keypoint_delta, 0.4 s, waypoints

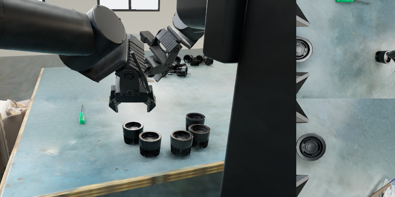R -2 289 981, -35 83 43, 77 0 64, 87. L -40 267 650, -2 79 62, 100 0 3, 79. Camera 371, 0 34 94, 100 -1 0

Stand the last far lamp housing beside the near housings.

R486539515503501502494501496 L500500500504500500495500500
